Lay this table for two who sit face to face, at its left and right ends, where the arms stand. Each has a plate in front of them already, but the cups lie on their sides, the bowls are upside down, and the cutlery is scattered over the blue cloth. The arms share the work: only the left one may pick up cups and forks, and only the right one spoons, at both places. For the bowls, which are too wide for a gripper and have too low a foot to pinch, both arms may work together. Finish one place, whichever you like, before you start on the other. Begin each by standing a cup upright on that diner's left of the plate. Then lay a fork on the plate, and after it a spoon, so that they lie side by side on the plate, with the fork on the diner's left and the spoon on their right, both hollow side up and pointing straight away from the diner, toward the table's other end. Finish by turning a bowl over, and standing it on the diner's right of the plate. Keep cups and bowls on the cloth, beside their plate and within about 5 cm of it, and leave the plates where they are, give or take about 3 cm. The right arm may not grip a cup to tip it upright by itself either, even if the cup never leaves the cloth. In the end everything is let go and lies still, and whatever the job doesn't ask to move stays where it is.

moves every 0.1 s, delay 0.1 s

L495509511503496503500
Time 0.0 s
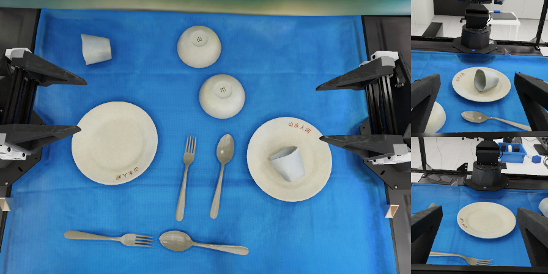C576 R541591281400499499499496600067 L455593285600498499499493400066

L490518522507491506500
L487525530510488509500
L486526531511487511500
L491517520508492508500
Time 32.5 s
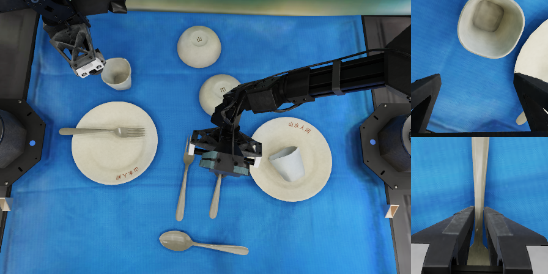C576 R510666267487581443402499520007 L441638328507600504547500412065

R501493501 L504498502
R501485500 L503498503
R500479500 L504497503
R497477500 L503498502
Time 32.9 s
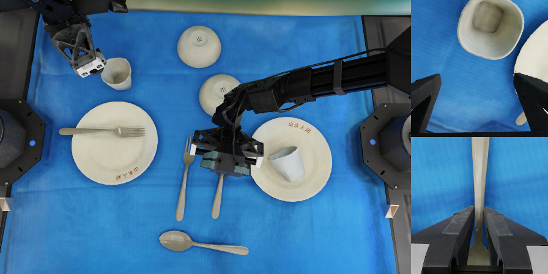C576 R512665267489581443402501520007 L442638328508600504547500412065

R495477500 L501498502
R495479500 L501499500
R494479500
R493479501
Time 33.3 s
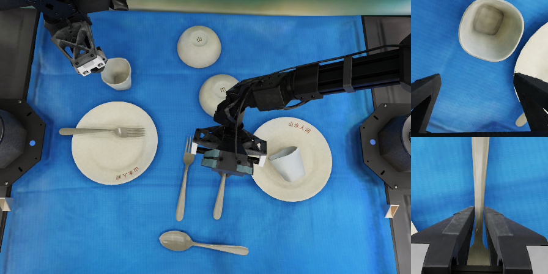C576 R512660267490581442402501519007 L442637329508600504547500412065

R493480500
R492480500500500503493
R492480500500500503493
R491482501500500504493
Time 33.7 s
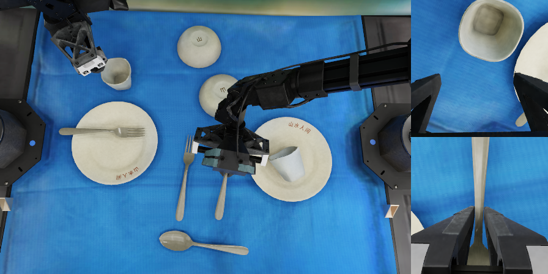C576 R513658267491581442402503519007 L442637329508600504547500412065

R491484501500501504493
R491487501500501504493
R491487501500500504493
R491488500500500504493
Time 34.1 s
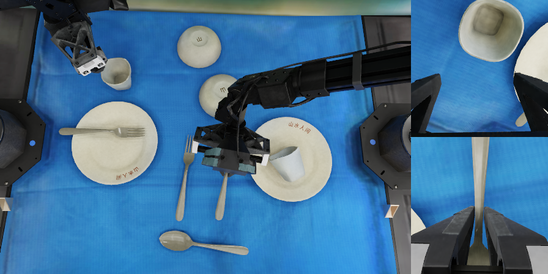C576 R513657267491581442402503519007 L442637329508600504547500412065

R490487501500501504493
R493491501
R496495500
R497497500
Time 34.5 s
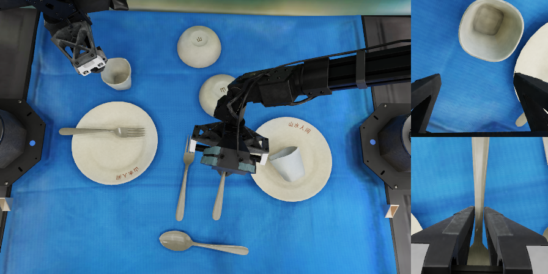C576 R511654267488581442402500519007 L442637329508600504547500412065

R498498500
hold
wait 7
R485500504500506500493
R470500506500512500493
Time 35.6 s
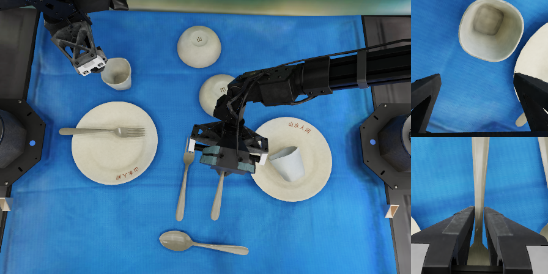C576 R509653267486581443402499522007 L442637329508600504547500412065

R473502506500510500493
R473506505499512499493
R468506507499517499493
R463506508499521500493
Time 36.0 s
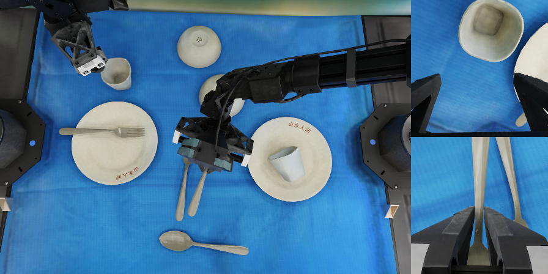C576 R498652269476580445408499539007 L442637329508600504547500412065

R464507508499521500493
R465506506499520500493
R466506506499520500493
R466505504499520501493
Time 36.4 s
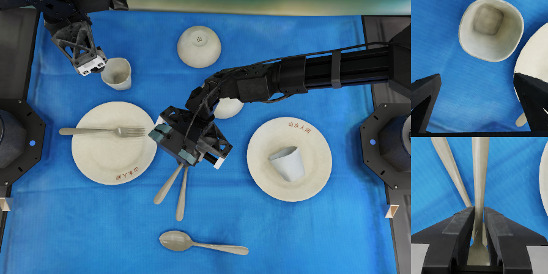C576 R485652272461579452422499562007 L442637329508600504547500412065

R467505505499520501493
R468505505499520501493
R468505506500520501493
R468504505501520501493
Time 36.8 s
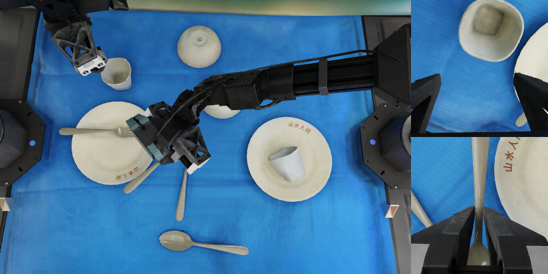C576 R474652274449577462441501581007 L442637329508600504547500412065

R467505505501520501493
R466504506501519502493
R466505507502519502493
R464504509502520502493
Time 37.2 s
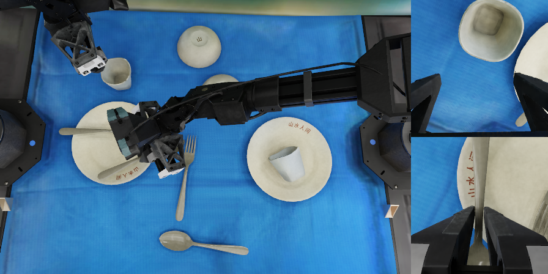C576 R463652276440577476465502594007 L442637329508600504547500412065

R462503508502519502493
R460503507503518502493
R460503507504517502493
R471503505504510502493
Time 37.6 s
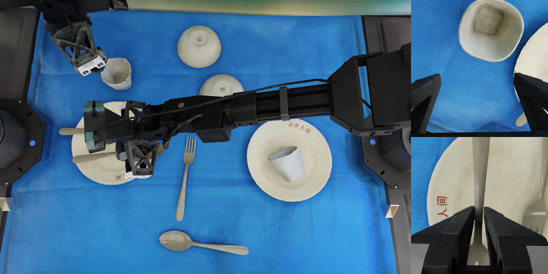C576 R449653279436576492492503600007 L442637329508600504547500412065

R476505505504507502493
R477507505503507502493
R480508505503506501493
R485508503503502501493
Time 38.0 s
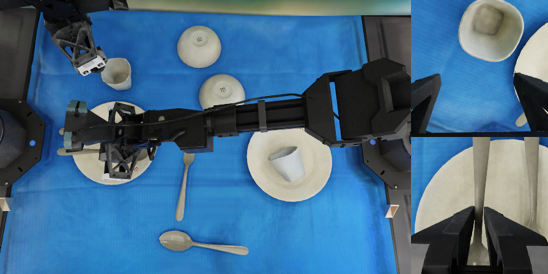C576 R443655280435576499501502600007 L442637329508600504547500412065

R490510502
R492509500
R494505501
R496504500
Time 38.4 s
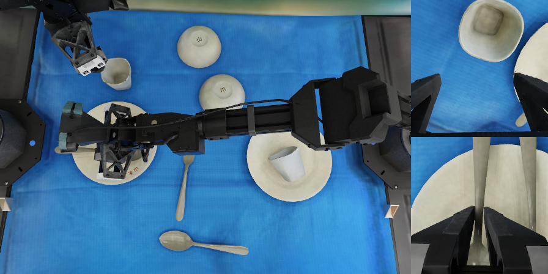C576 R440659281435576501502501600007 L442637329508600504547500412065

R497505500
R497506500
R497506500
R497506499
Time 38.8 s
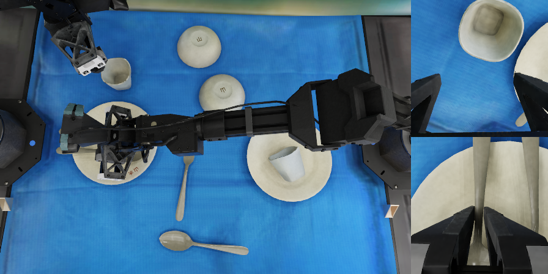C576 R440661281435576501502501600007 L442637329508600504547500412065

R497504500
R497502500
R497500500
R498501500
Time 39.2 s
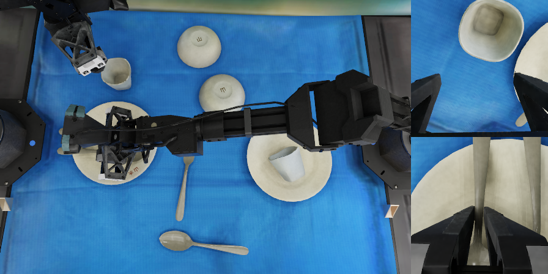C576 R440662281435576501502501600007 L442637329508600504547500412065

R498500500
R498500500
hold
hold
hold
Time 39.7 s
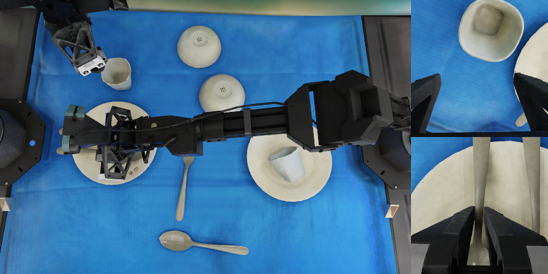C576 R439662281434575501502500600007 L442637329508600504547500412065

hold
hold
R499499500500500501516 L515503501501496500500
R500499501500500500516 L529506503502493499500
R500500500500500500513 L530505502502494499500
